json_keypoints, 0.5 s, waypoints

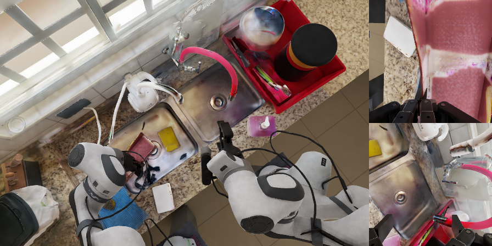R 329 -138 398, 63 -29 -72, 62 -37 69, 88. L 410 172 196, -29 -24 -93, 92 20 -34, 3. Camera 318 16 1214, 13 -9 -99, -58 -82 0
{"right": {"points": [253.5, -103.0, 484.5, 295.2, -117.9, 360.6, 362.3, -157.9, 435.0]}, "left": {"points": [444.3, 200.9, 306.8, 420.7, 173.9, 191.7, 399.1, 169.2, 199.6]}}

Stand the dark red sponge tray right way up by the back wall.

{"right": {"points": [237.9, -250.7, 527.5, 268.8, -246.2, 399.6, 322.0, -322.0, 455.6]}, "left": {"points": [461.1, 313.3, 263.4, 461.4, 296.6, 144.2, 441.5, 295.5, 146.0]}}
